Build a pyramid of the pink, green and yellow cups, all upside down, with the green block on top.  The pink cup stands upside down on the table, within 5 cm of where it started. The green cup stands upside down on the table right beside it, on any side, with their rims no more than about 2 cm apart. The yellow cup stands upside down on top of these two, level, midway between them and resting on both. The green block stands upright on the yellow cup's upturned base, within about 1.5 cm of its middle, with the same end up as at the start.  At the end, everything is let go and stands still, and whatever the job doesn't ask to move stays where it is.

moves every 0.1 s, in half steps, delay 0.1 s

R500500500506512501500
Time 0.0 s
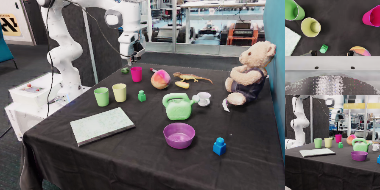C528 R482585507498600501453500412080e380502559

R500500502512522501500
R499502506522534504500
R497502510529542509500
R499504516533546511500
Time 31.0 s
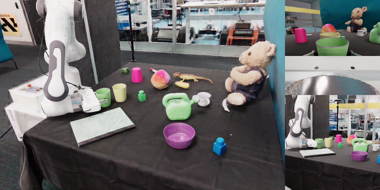C528 R441620483592504540460501592068e394515525

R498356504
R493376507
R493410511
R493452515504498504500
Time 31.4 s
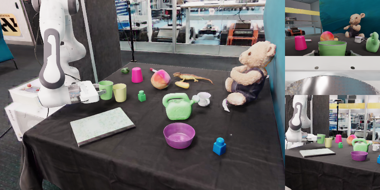C528 R441605482592503539461503592066e387510533

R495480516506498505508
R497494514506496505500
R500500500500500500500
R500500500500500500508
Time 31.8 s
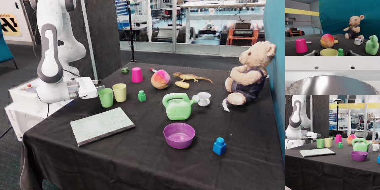C528 R441603483592503539461502592065e384508536

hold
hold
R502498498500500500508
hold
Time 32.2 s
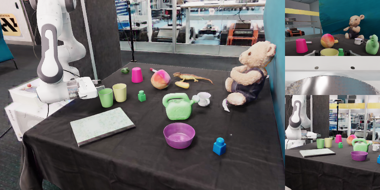C528 R441603483592503539461502592063e384508536

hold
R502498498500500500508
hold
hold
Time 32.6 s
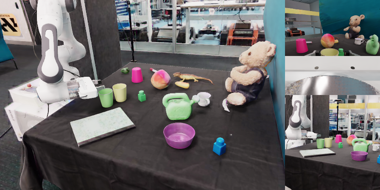C528 R441603483592503539461502592060e384508536

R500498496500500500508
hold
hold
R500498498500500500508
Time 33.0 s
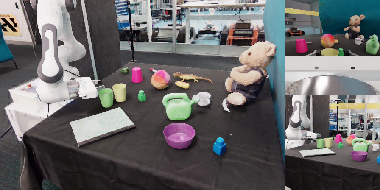C528 R441603483592503539461502592059e384508536

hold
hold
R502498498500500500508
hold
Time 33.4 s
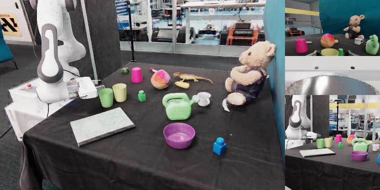C528 R441603483592503539461502592056e384508536

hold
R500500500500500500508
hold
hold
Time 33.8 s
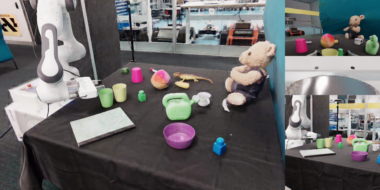C528 R441603483592504539461502592054e384508536

R500500500500500500508
R490496497502512500525
R480494494502526500526
R472490494502536500514
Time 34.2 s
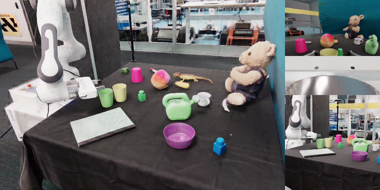C528 R441603481593504535464502593077e383507538

R466488499504542498500
R467486505504544498500
R473488508504546498500
R481520512502532498500
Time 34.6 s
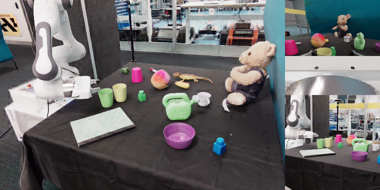C528 R437603479599505515485501599079e378505542

R485552515502520498500
R489564511500510498500
R492584505
R496590504
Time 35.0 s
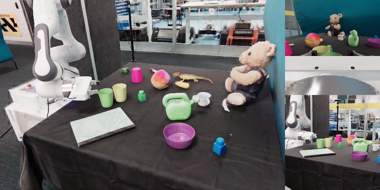C528 R436608480600504507493498600079e378505542

R498576502
R506566499
R516554497494498497500
R526542498494498497500
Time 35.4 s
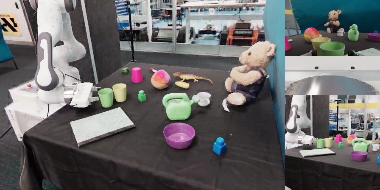C528 R436617481600505506494497600079e385508535

R530532501494498497500
R532524501494498497500
R528518502494498497500
R520514502494498497500
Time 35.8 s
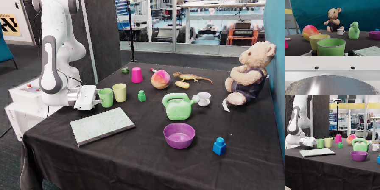C528 R440619481600505506494497600079e388510533

R518514502494498497500
R518514502494498497500
R516514501494498497500
R518514502494498497500
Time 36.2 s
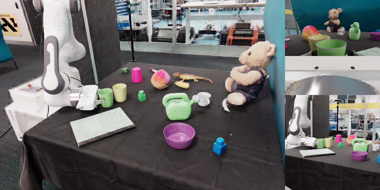C528 R442619481600504507493497600079e390510532

R518514502494500499500
R514514501494500499500
R510516503
R504516502
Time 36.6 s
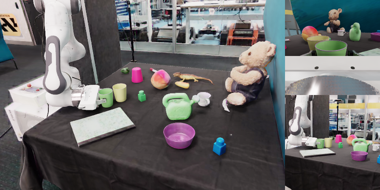C528 R444619481600503507493497600079e390510532

R502516500
R502516500
R502516500
R502514500
R502510500
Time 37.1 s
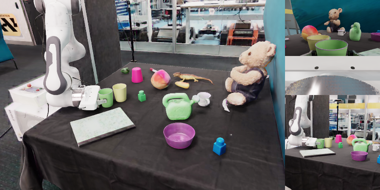C528 R444621482600504507493499600079e391511532

R500506498
hold
R498496498
R498494500
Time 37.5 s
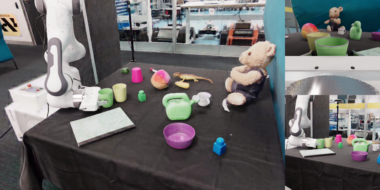C528 R445622481600505507493500600079e392512531

R498494500
R498496502
R498496502
R500496502
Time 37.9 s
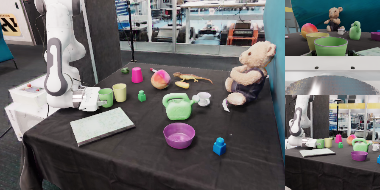C528 R445622481600504507493500600079e392512531

R500496504
R500498504
hold
R500498502500500500495
R500498502500500500495
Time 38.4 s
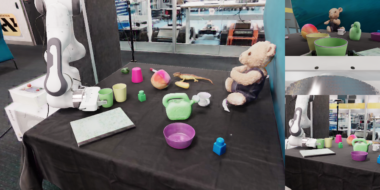C528 R445621481600504507493500600077e392512531

R500498502500500500495
R500498502500500500495
R498498502500500500495
R498498502500500500495
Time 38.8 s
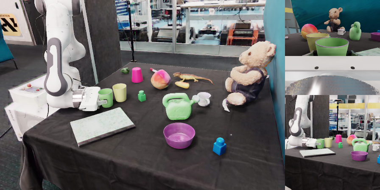C528 R445621481600504507493500600069e392512531

R498498502500500500495
R498498502500500500495
R498498502500500500495
R498498502500500500508
